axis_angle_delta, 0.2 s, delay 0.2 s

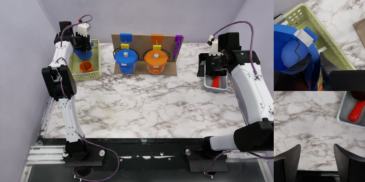R 328 -295 241, 55 1 -84, 3 -100 0, 66. L 613 335 139, 70 -37 -61, -47 -88 -1, 15. Camera -109 44 852, 49 -1 -87, -1 -100 0

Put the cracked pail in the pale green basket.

right position: 0.0 0.0 0.0; rotation: 0.03 -1.00 0.02 0.1; gripper: 6.6
left position: 0.1 0.0 -2.5; rotation: -0.01 1.00 -0.04 1.4; gripper: 0.0
